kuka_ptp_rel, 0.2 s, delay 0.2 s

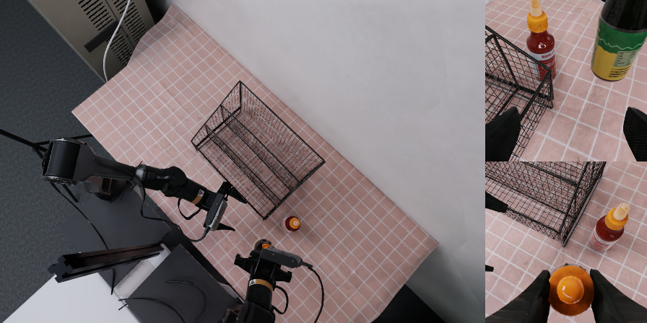R joints 15 47 -43 8 53 -13, 206 -204 235, 52 28 -81, 45 -89 -2, 30. L joints -52 91 -45 62 -20 -54, 219 -78 160, 29 -79 -54, -93 -36 2, 80. Camera 195 -129 1066, 16 16 -97, 70 -71 0

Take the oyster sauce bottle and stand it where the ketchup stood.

R: PTP_REL {A1 2.91, A2 3.46, A3 -1.89, A4 3.98, A5 -0.59, A6 -6.80}
R: GRIP(16.0)
L: PTP_REL {A1 3.78, A2 -0.49, A3 3.23, A4 2.29, A5 -5.88, A6 2.07}
L: GRIP(79.9)
